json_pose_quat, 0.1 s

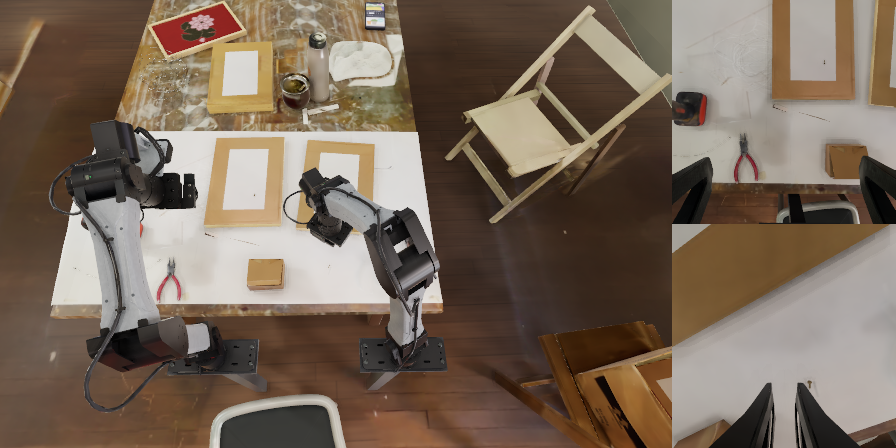R 287 -51 65, 2 2 -100, -54 -84 -3, 17. L 274 278 319, 47 0 -88, 3 -100 2, 98. Camera -160 -49 1002, 47 -2 -88, -2 -100 2
{"right": {"position": [0.287, -0.051, 0.065], "rotation": [0.013, -0.960, 0.280, -0.007], "gripper": 0.017}, "left": {"position": [0.274, 0.278, 0.319], "rotation": [0.005, 0.970, 0.014, 0.241], "gripper": 0.098}}

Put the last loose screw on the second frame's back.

{"right": {"position": [0.246, -0.050, 0.053], "rotation": [0.011, -0.964, 0.266, -0.001], "gripper": 0.018}}
